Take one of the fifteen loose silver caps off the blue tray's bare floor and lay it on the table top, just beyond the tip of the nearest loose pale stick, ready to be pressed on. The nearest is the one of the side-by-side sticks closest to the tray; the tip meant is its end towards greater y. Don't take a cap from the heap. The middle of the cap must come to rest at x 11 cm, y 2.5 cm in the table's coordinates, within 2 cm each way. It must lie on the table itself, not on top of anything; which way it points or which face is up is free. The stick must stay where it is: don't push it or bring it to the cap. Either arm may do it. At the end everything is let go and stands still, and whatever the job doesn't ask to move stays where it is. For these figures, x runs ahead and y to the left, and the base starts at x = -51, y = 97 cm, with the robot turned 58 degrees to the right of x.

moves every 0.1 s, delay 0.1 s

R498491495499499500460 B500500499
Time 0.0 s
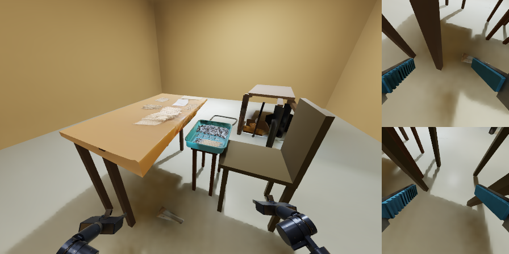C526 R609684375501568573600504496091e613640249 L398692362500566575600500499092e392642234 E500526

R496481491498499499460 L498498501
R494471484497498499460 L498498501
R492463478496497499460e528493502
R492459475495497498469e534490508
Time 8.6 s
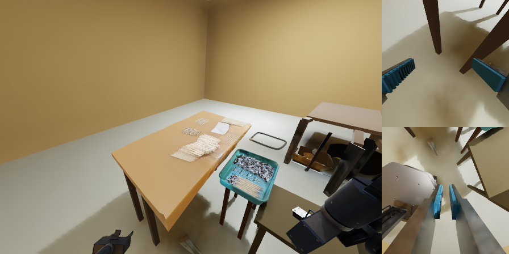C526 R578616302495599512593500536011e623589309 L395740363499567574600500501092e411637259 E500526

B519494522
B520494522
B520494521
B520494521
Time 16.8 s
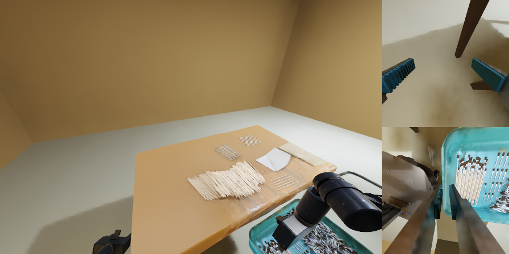C526 R585653309488599495590513542011e654593286 L396743361500567574600501500092e411640256 E500526

R548551511502496497500e526493469
R551548506503495497500e523493470
R553544501502495496500e520492471
R553540497502495495500e517492474
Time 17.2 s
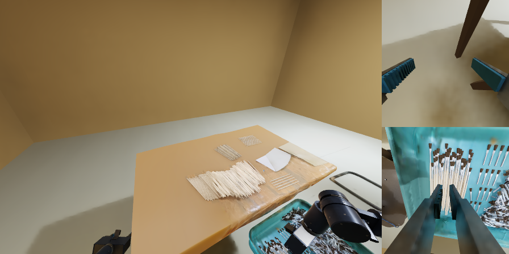C526 R605675313493600498587507549011e665591274 L396743361500567574600501500092e411640256 E500526

R547532494502494496500e514492477
R541525493501495497500e511493481
R530517493500497497500e507495487
R517510495500498498500e504497493
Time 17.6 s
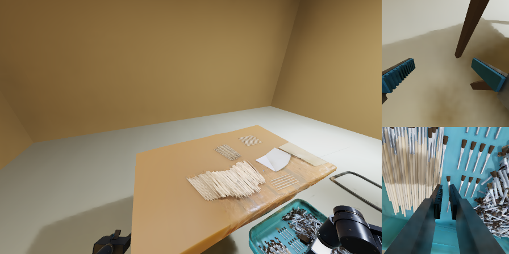C526 R624688312498600500583502556011e670588265 L396743361500567574600501500092e411640256 E500526

R506503499e502499497
hold
hold
hold
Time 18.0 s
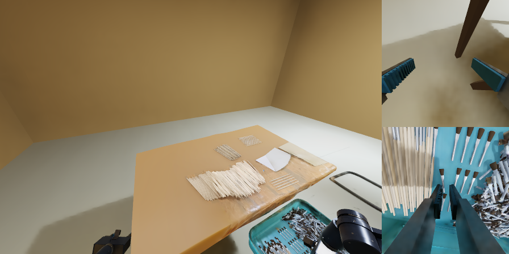C526 R627689311500600500582501557011e671587263 L396743361500567574600501500092e411640256 E500526

hold
R500501499
R500502499
R499501499
R499501499500499500500
R499502499
R499502498
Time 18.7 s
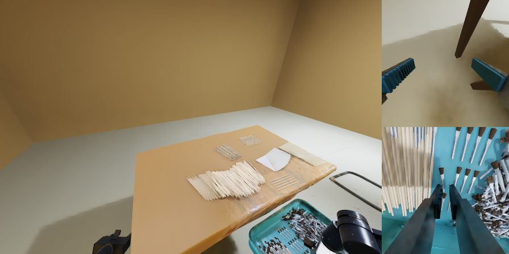C526 R627690310500600500582500558011e671588263 L396743361500567574600501500092e411640256 E500526

R500502498500499500500
hold
R499502500500499500500
R499502499
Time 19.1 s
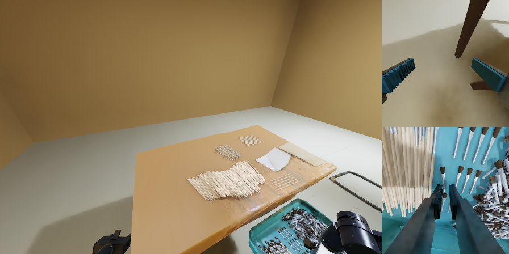C526 R627691310500600500581500559011e671588263 L396743361500567574600501500092e411640256 E500526

R499502499500498500500
R499502499
hold
R500502499
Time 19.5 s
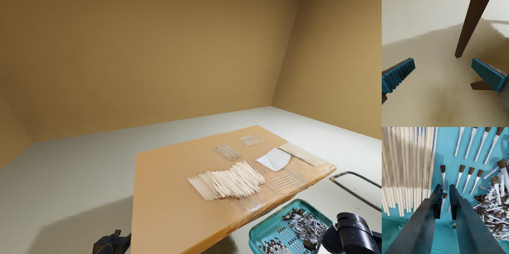C526 R627692309500600500580500560011e671588263 L396743361500567574600501500092e411640256 E500526

R500502500501499500500
R500502500
hold
hold
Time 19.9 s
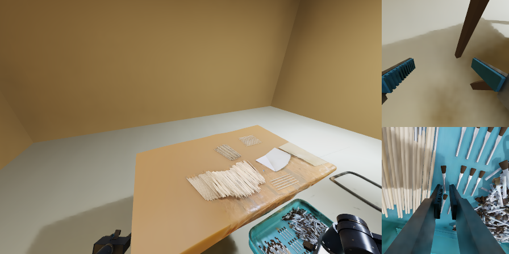C526 R627692310500600500579500561011e671588263 L396743361500567574600501500092e411640256 E500526

hold
hold
R499500499
R498501498
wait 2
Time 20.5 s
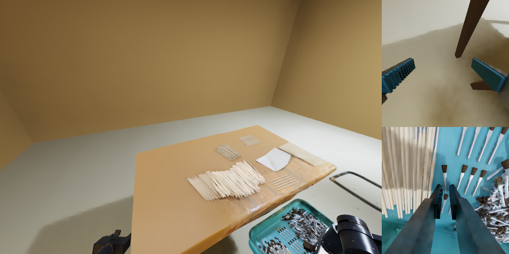C526 R626693309500600500579500561011e671589263 L396743361500567574600501500092e411640256 E500526

R500501500
R500502500
R500502500
R500502500
R500502500
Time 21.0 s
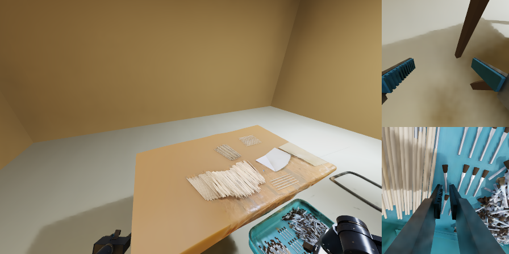C526 R626693309500600500579500561011e671589263 L396743361500567574600501500092e411640256 E500526

hold
R500501500
hold
R500501500
R500501500
R500501500
R500502500
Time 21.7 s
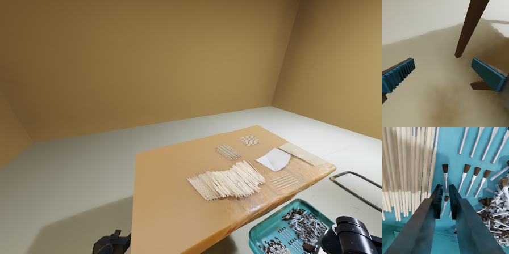C526 R626694309500600500579500561011e671589263 L396743361500567574600501500092e411640256 E500526

hold
R500501500
R500500500
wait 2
R500499499
R500498499
hold
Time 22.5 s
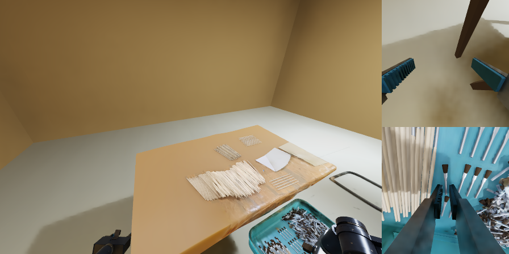C526 R626695309500600500579500561011e671589263 L396743361500567574600501500092e411640256 E500526

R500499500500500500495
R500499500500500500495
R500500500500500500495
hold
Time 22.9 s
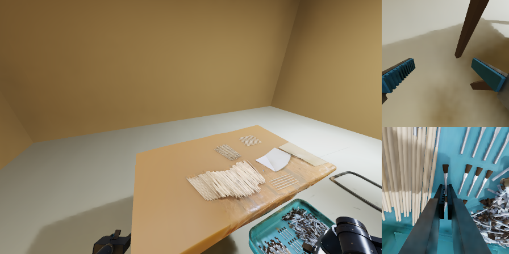C526 R626695309500600500579500561003e671589263 L396743361500567574600501500092e411640256 E500526

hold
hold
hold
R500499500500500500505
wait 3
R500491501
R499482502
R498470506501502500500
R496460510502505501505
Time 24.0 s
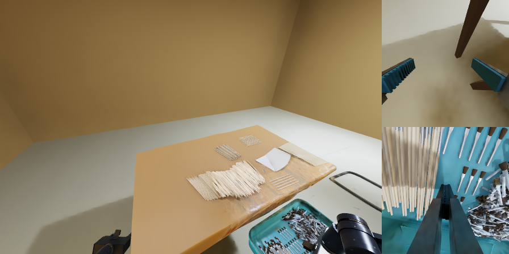C526 R625687310500600501580500560000e671587263 L396743361500567574600501500092e411640256 E500526

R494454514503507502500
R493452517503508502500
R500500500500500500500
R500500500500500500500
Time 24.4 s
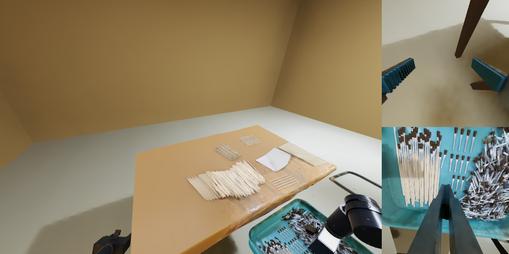C526 R623674314498600504584500555000e672583263 L396743360499567574600501500092e411640256 E500526

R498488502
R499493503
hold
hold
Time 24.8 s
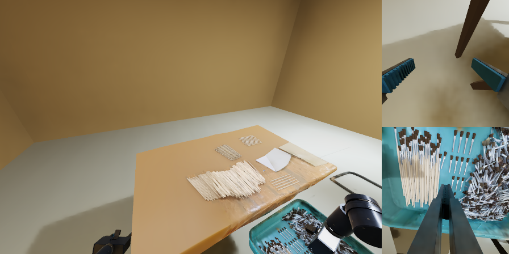C526 R623672315498600504585500553000e672583263 L396743361500567574600501500092e411640256 E500526

R498504504500501500514
R496508508500502500510
R495508508501502501500
R495508507501503501500e495514502
R495509508500503500500e494517504
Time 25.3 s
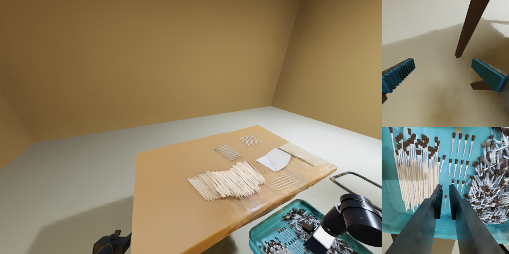C526 R622675318497600505587500549010e671585265 L396743361500567574600501500092e411640256 E500526

R494511507500502500500
R495510508501503500500
R497507506
R496507506500501501500
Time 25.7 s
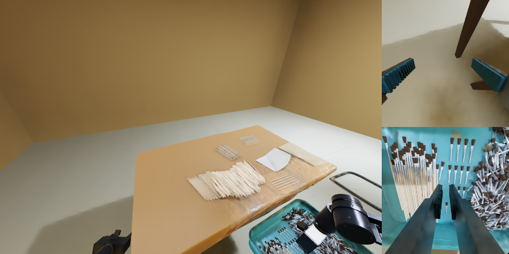C526 R620678321498600506589499546010e669589267 L396743361500567574600501500092e411640256 E500526

R495509508500502501500
R495509508500503500500
R495508507501503500500e494510504
R496507507e495510502
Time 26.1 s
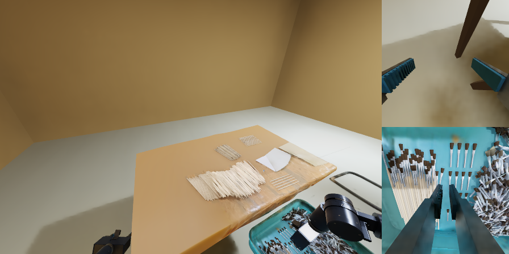C526 R618682324497600506590500543010e667591270 L396743361500567574600501500092e411640256 E500526

R498505503
R498504503500501500500
R497505505500502500500
R497505505
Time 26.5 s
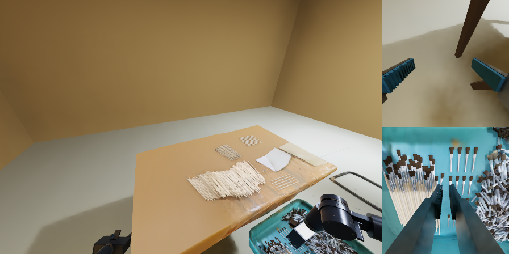C526 R617684326498600507591500541010e665594271 L396743361500567574600501500092e411640256 E500526

R497505504500501501500
R497504504
R498503503501501500500
R498503503
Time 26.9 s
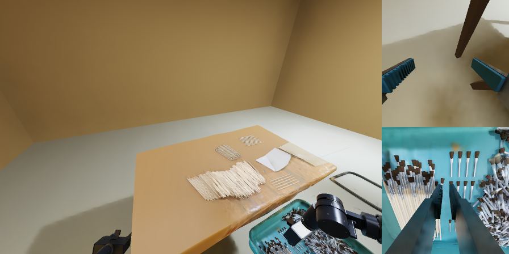C526 R616686328497600507592500539010e664595272 L396743361500567574600501500092e411640256 E500526

R498503503500501500500
R498503502
R499503502
R499502502
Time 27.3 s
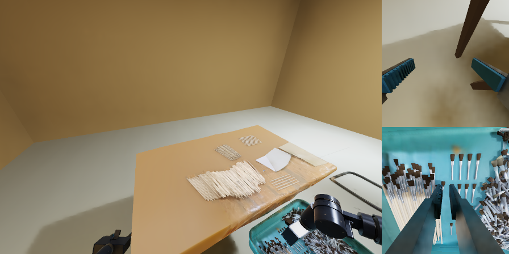C526 R615687329497600507592500538010e663596273 L396743361500567574600501500092e411640256 E500526

R499501502500501500500
R499501502
R499502501
R499502501
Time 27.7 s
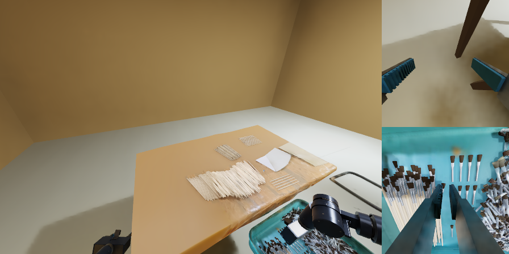C526 R615688330497600507593500537010e662596274 L396743361500567574600501500092e411640256 E500526

R499502502500501500500
R500501502
R499501501
R499502501
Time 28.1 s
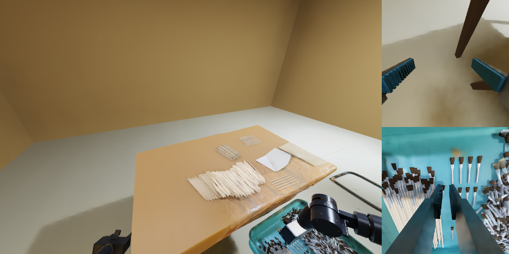C526 R615689330497600507593500536010e662597274 L396743361500567574600501500092e411640256 E500526

R499502502501501501500
R499501502
R500501501
R499502501
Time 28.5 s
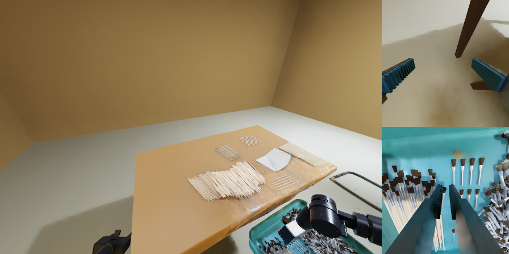C526 R614690331496600508593501536010e662597274 L396743361500567574600501500092e411640256 E500526

R499501501
hold
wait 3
R499501501
R499501501
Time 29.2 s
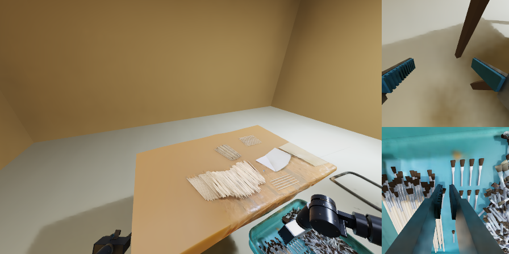C526 R614690331496600508593500535010e661597274 L396743361500567574600501500092e411640256 E500526

R498501501
R498502502
R499501501
R499501500
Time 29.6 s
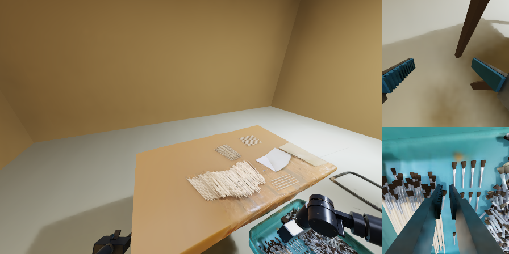C526 R613691332496600508593500536010e661598275 L396743361500567574600501500092e411640256 E500526

R499501501500501500500
R499501501
R499502501
R499502501
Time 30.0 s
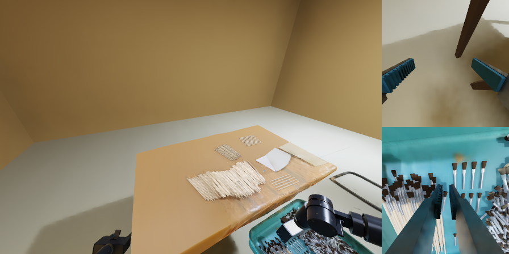C526 R613691332496600508594500535010e660598275 L396743361500567574600501500092e411640256 E500526

R500502501
R500502500
R499502500
hold
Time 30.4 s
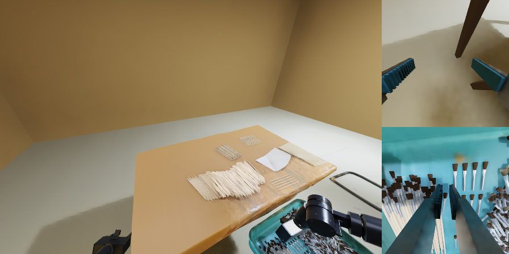C526 R613692332496600508594500535010e660598275 L396743361500567574600501500092e411640256 E500526

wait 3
R501501500
R501502500
R500502499
R500502499
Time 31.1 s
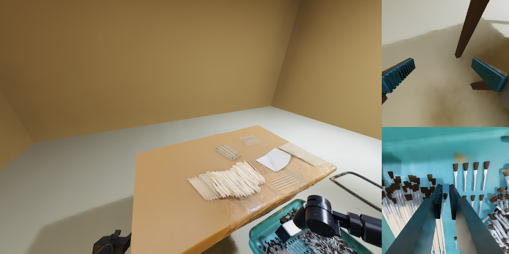C526 R613693332497600508594500535010e660599275 L396743361500567574600501500092e411640256 E500526

hold
R500501500
R500501500
R500502500
hold
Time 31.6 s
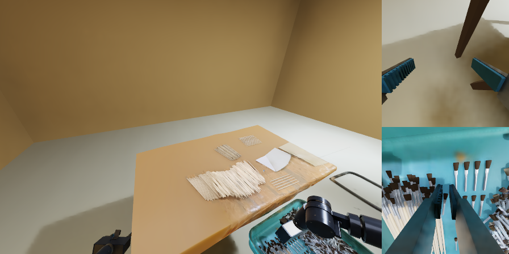C526 R613694332496600508594500535010e660599275 L396743361500567574600501500092e411640256 E500526

hold
R500501500
R500502500
hold
R500502500
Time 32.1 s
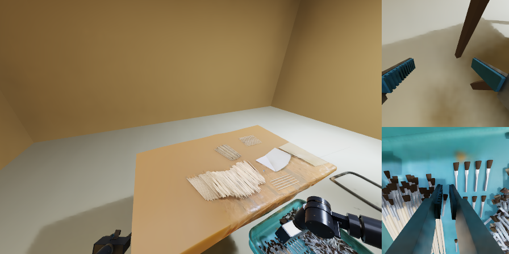C526 R613694332496600508594500535010e660599275 L396743361500567574600501500092e411640256 E500526

hold
hold
R500501500
R500502500
R500500500
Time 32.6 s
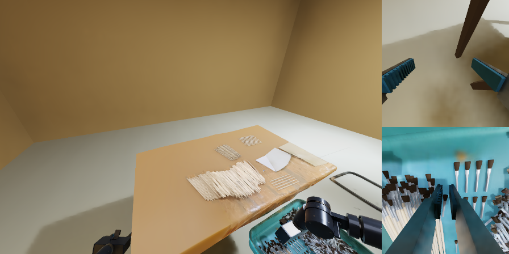C526 R613695332496600508594501535010e659599275 L396743361500567574600501500092e411640256 E500526

hold
hold
R500499500
R500498500
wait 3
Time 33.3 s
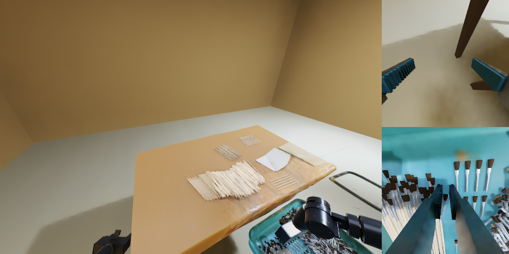C526 R613694332496600508594500535010e659599275 L396743361500567574600501500092e411640256 E500526

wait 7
R501500499
R501500498
R501500498
R501500498
R500500499500500500495
R500499500500500500495
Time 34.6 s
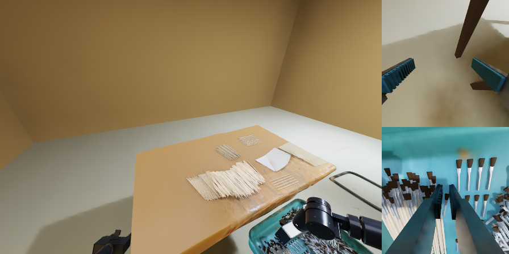C526 R612694331496600508594501535007e660599275 L396743361500567574600501500092e411640256 E500526

R500499500500500500496
hold
hold
hold
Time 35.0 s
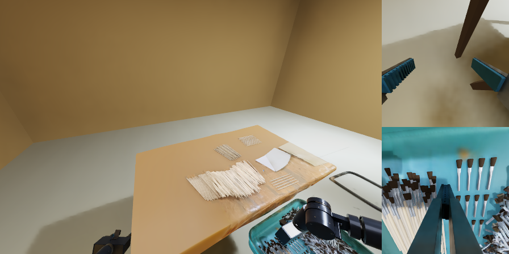C526 R612694331496600508594501535000e660599275 L396743361500567574600501500092e411640256 E500526

hold
R500500500500500500507
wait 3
R500497500
R500494500
R500494500500500500514
R500495500500500500511
R500498500
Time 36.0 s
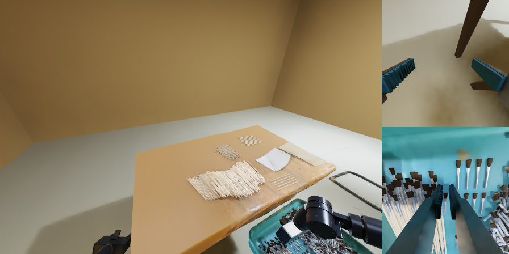C526 R612692331496600508593501535011e660599275 L396743361500567574600501500092e411640256 E500526

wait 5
R500500500
R501501499
R501502499
R500502499
R500502500
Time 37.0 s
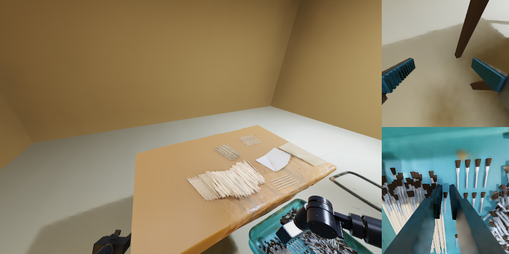C526 R612692331496600508594501535011e660598275 L396743361500567574600501500092e411640256 E500526

R501502500
R501502499
hold
R500501500
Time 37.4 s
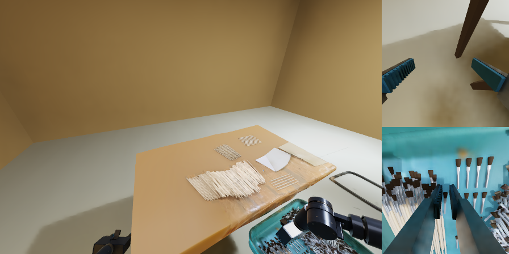C526 R613693331496600508594501535011e660599275 L396743361500567574600501500092e411640256 E500526

R500502500
hold
R500501499
R500501499
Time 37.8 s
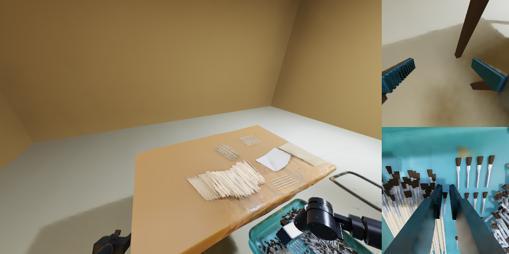C526 R613694331496600508594501535011e660599274 L396743361500567574600501500092e411640256 E500526

R500501500
R500501500
R500502499
hold
R500500500
hold
R500499500
R500498500
hold
R501500499
R501500498
R501500498
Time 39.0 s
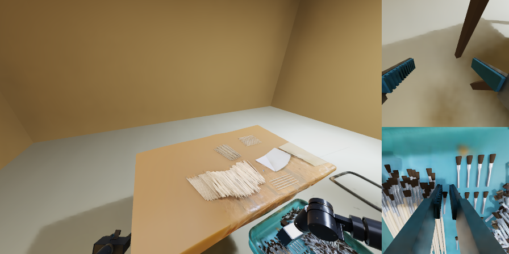C526 R613694330496600508594501535011e661599274 L396743361500567574600501500092e411640256 E500526

R501500498
hold
hold
hold
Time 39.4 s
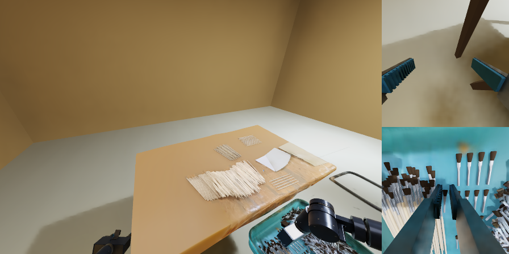C526 R613694330496600508594501535011e661599274 L396743361500567574600501500092e411640256 E500526

hold
R500499500
R500498500
R500498500
hold
R499499500
R498499500
R498499501
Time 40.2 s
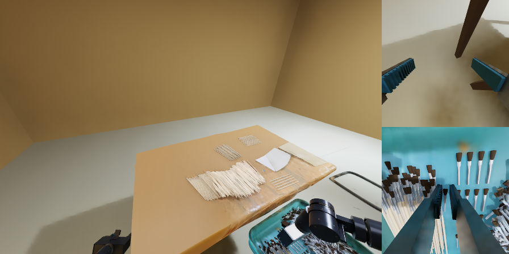C526 R613693329496600508594501535011e661599274 L396743361500567574600501500092e411640256 E500526

R497500501
R497500500
R498500501
R499500502
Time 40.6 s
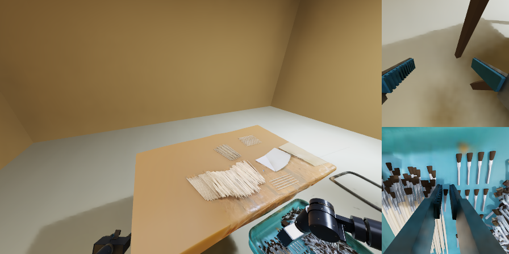C526 R613693330496600508594501535011e661599274 L396743361500567574600501500092e411640256 E500526

R499499502
R499499502
hold
R500501500
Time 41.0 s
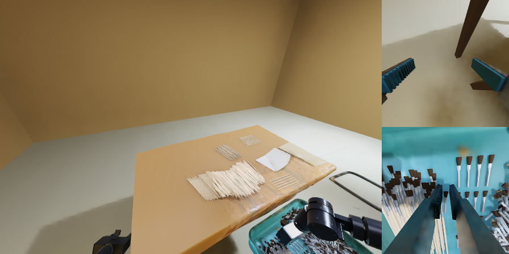C526 R612693331497600508594500535011e660599274 L396743361500567574600501500092e411640256 E500526

R500502500
hold
R499501500
R500502500
hold
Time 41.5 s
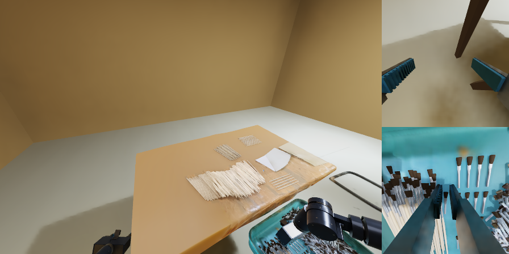C526 R613694331497600508594500535011e660599275 L396743361500567574600501500092e411640256 E500526

R500501500
hold
R499501500
R500502501
hold
R499501500
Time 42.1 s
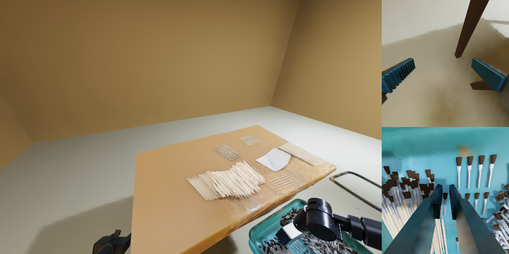C526 R613694331497600508594500535011e660599275 L396743361500567574600501500092e411640256 E500526

hold
R500501500
R500500500
R500500500
R500500499
R500498500
hold
R501500500
R502500500
hold
R502500500
R501500499
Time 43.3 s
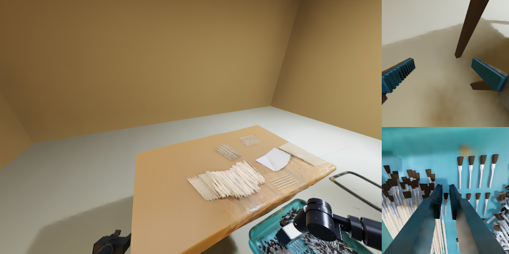C526 R612694331496600508594501535011e660599275 L396743361500567574600501500092e411640256 E500526

R501500498
hold
R501500498
R500500498
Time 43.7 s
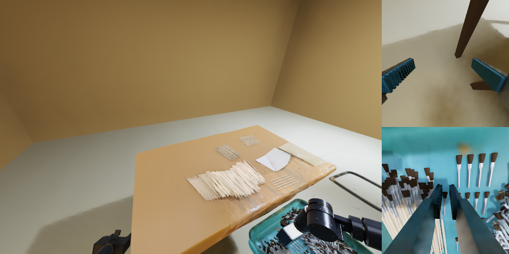C526 R613694330496600508594501535011e660599274 L396743361500567574600501500092e411640256 E500526

hold
R500500499
R501500498
R501500498
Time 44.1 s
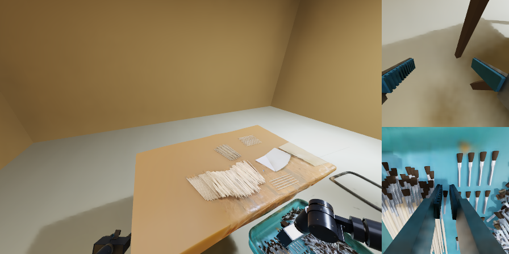C526 R613694330496600508594501535011e661599274 L396743361500567574600501500092e411640256 E500526

hold
hold
hold
hold
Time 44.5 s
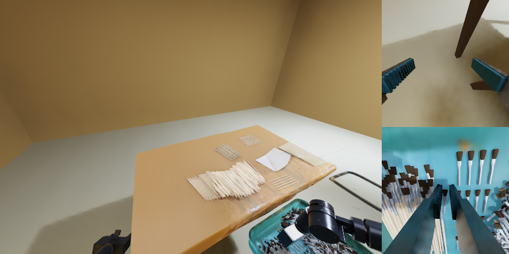C526 R613694329496600508594501535011e661599273 L396743361500567574600501500092e411640256 E500526

R500499500500500500495
R500499500500500500495
R500500500500500500495
R500500500500500500495
